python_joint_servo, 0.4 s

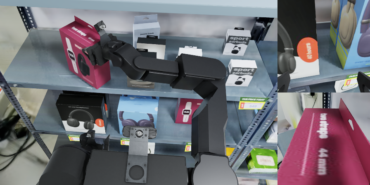R joints -100 3 71 -101 -86 -45 41, 430 199 567, 56 78 -28, 81 -59 0, 71. L joints -19 -35 -27 125 20 29 -16, 323 204 127, 94 -18 -27, -18 -98 0, 89. Camera -257 -20 1124, 65 4 -76, 7 -100 0
right.servo_j([-1.745, 0.047, 1.239, -1.768, -1.504, -0.794, 0.710])
right.gripper.move(0.071)
left.servo_j([-0.327, -0.618, -0.474, 2.177, 0.351, 0.507, -0.275])
left.gripper.move(0.089)

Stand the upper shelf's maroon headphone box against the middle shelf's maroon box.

right.servo_j([-1.745, 0.064, 1.225, -1.809, -1.514, -0.800, 0.715])
right.gripper.move(0.030)
left.gripper.move(0.090)
